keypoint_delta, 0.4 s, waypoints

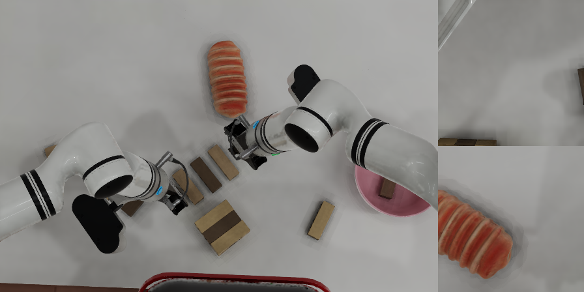R 29 1024 259, -28 95 11, 60 27 -76, 0. L -75 1025 179, 22 97 6, -60 9 79, 0. Camera 1061, 0 97 25, 100 0 0

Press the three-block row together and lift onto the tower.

R498524497501500500500500500 L500525503499500499500500499
